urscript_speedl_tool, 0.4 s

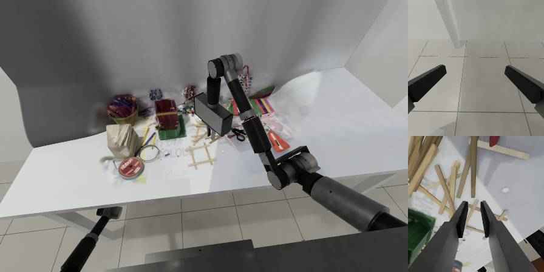R 27 555 456, -1 100 0, 64 0 -77, 17. L -477 996 458, -9 66 75, 99 -1 12, 82. Base. Head -7 50. Camera 611, 0 77 63, 100 0 0

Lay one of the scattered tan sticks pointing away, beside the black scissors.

speedl(in_tool([0.005, -0.001, 0.015, -0.01, 0.02, 0.06]), a=5) # right
rq_move(203) # right
speedl(in_tool([0.000, 0.000, 0.000, 0.00, 0.00, 0.00]), a=5) # left
rq_move(0) # left
set_base([0.000, 0.000, 0.000])
set_head([0.00, 0.00])
